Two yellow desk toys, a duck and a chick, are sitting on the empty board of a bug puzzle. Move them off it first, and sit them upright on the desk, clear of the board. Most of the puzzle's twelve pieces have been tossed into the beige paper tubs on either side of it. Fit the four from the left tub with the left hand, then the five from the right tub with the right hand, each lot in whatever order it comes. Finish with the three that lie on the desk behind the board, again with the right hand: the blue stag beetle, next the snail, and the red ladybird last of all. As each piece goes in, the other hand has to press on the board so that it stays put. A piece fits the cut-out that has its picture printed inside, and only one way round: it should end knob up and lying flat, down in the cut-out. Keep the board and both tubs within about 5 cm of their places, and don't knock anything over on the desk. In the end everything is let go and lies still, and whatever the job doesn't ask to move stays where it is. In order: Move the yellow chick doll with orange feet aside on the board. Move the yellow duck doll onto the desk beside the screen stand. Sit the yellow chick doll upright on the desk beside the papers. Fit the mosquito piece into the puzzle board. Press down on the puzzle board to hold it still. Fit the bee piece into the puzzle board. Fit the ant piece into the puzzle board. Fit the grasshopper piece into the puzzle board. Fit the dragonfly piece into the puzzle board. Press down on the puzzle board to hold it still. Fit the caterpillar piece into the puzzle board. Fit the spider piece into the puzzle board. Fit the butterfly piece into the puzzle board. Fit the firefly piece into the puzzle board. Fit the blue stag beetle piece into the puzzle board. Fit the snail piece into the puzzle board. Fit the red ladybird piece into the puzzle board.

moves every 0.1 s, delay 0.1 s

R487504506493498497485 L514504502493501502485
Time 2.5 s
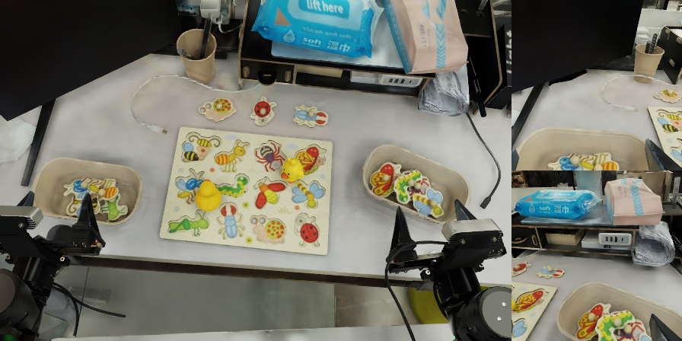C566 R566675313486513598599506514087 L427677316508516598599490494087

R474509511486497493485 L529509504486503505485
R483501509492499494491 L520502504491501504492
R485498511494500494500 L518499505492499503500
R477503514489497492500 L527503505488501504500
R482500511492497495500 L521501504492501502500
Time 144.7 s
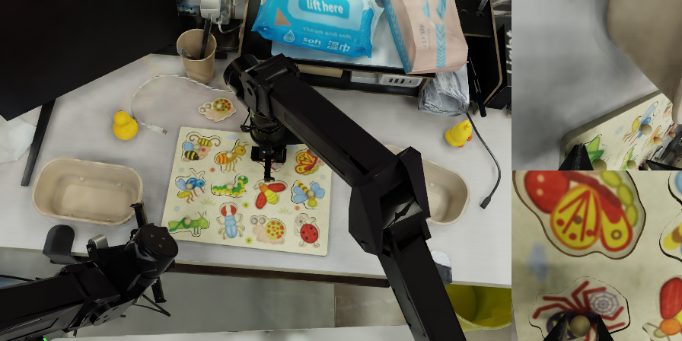C566 R510712350507600501496501400016 L463712311517576563485439578000

L495509491496501502500
L495509491496501502500
L495509491495501503500
L495509492495501503500
L495509492495501503500
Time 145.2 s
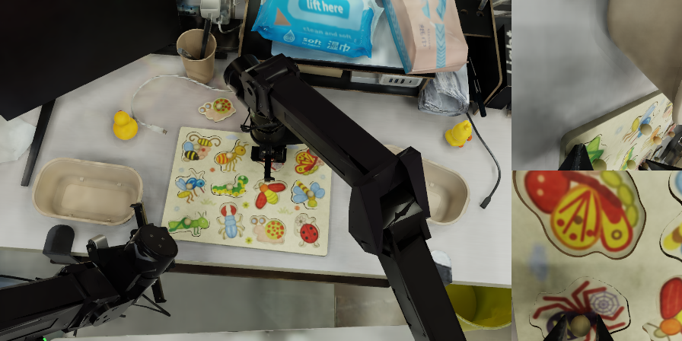C566 R510712350507600501496501400016 L463712311517576563485439578000

L495509492495501503500
L495509491496501502500
L495509491496501502500
L495509492496501502500
L495509492495501503500
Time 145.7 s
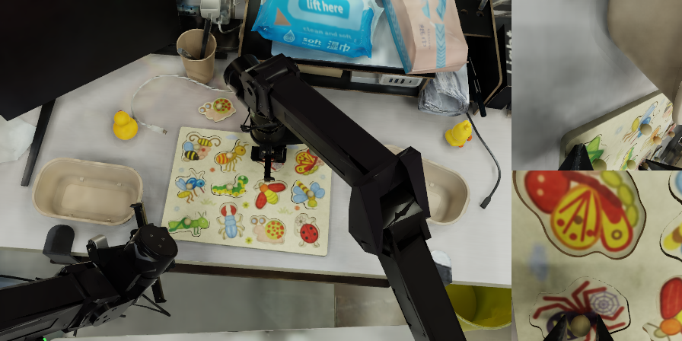C566 R510712350507600501496501400016 L463712311517576563485439578000

L495509491495501503500
R500497500500500500509 L495509491495501503500
R500495500500500500509 L495509491496501503500
R500481499500500500506 L495509492496501503500
R501468498 L495509492495501502500
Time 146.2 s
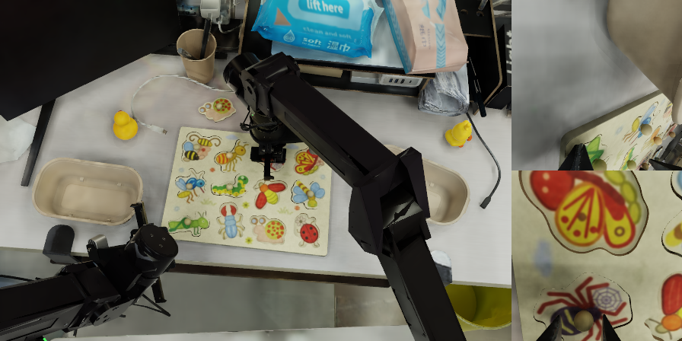C566 R510711350507600501496502400023 L463712311517576563485439578000

R502466498 L495509492495501502500
R517479493498501496500 L495509491495501502500
R532493490497502492500 L495509491495501503500
R537496491498503491500 L495509491495501503500
R537493494500503492500 L496507493497501502500
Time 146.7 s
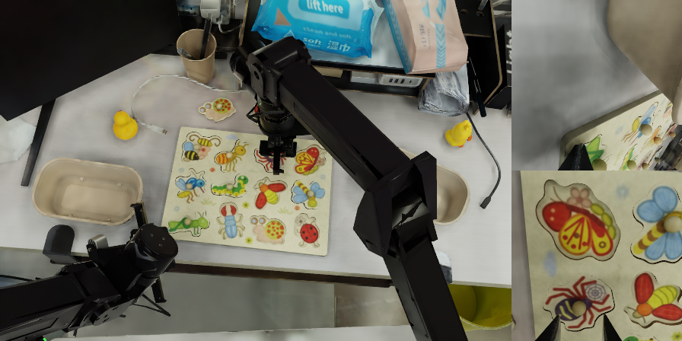C566 R516702348512599498494499400024 L463712311517576563485439578000

R537492494500502492500 L497505495498500501500
R534494494500501493500 L498504497
R536494495500501493500 L499502498499500501500
R537494494500502492500 L500500500500500500500
R535494494501502492500 L500499501501500499500
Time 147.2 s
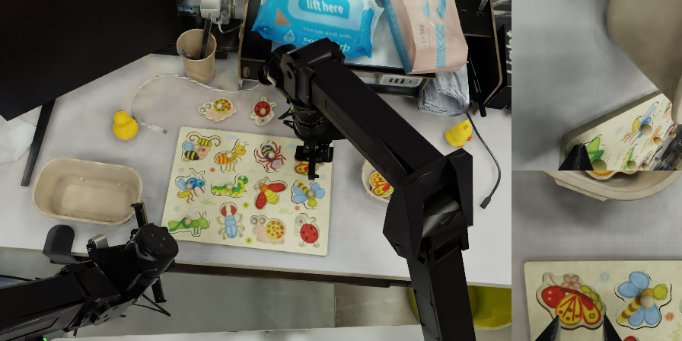C566 R533701344524597495489498401024 L463712312516576563486439578000

R535494494501501492500
R535494494500501492500
R534494495500501492500
R522495496500500494500
R518495497501500495500
